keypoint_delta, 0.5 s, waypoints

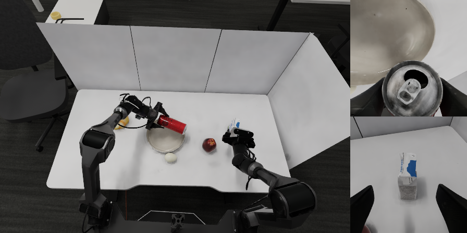R 318 853 427, 18 50 85, 97 4 -23, 77. L -37 882 507, 67 74 2, 40 -38 83, 57. Camera 994, 2 85 52, 100 -2 0

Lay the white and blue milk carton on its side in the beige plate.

R500506505514502499504496497 L473547516482519500513487490
